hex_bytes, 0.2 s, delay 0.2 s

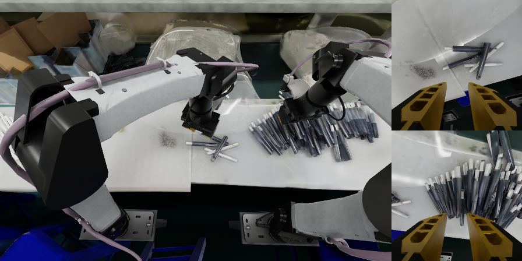R 299 456 291, 3 98 17, 98 -6 19, 33. L 11 463 251, 1 100 2, 90 0 -44, 35. Camera 573, -1 88 48, 100 1 0

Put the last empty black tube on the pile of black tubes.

7EF8357F48037FE820A5182E8738F28057DF8439F2
